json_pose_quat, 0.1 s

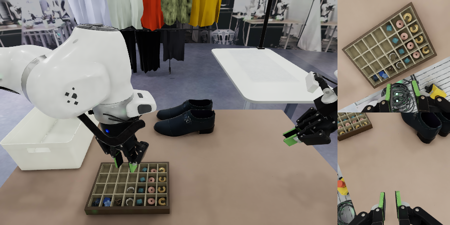R 310 -339 207, 22 53 -82, 92 -38 0, 22. L 249 121 169, 0 -1 -100, -37 -93 1, 40. Camera -95 4 577, 82 0 -57, 0 -100 0
{"right": {"position": [0.310, -0.339, 0.207], "rotation": [0.167, -0.793, -0.529, -0.252], "gripper": 0.022}, "left": {"position": [0.249, 0.121, 0.169], "rotation": [0.003, 0.982, -0.188, -0.001], "gripper": 0.040}}

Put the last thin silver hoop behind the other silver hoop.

{"done": true}
